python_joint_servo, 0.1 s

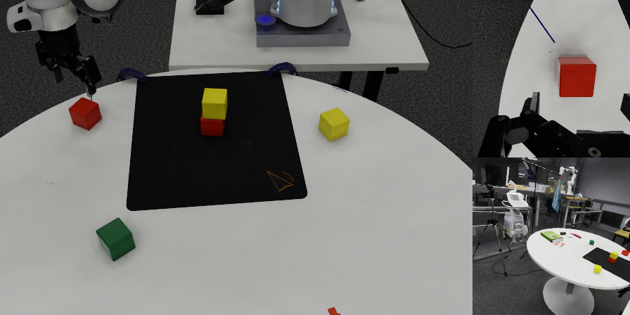R joints -35 40 -24 -100 25 136 -44, 368 -555 93, -1 0 -100, 52 86 0, 90. Camera 1248 -213 810, -68 1 -73, 2 100 0
arm.servo_j([-0.608, 0.699, -0.426, -1.750, 0.444, 2.375, -0.761])
arm.gripper.move(0.090)

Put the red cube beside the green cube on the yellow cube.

arm.servo_j([-0.624, 0.752, -0.400, -1.741, 0.467, 2.420, -0.790])
